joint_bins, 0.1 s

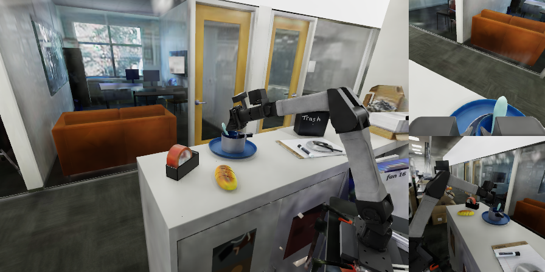R joints -22 118 98 -4 -16 -13, 566 -193 122, 92 -7 -39, -4 -99 10, 10. Camera 197 624 434, 49 -79 -37, -85 -53 2

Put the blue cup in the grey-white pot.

128 121 122 128 128 128 37
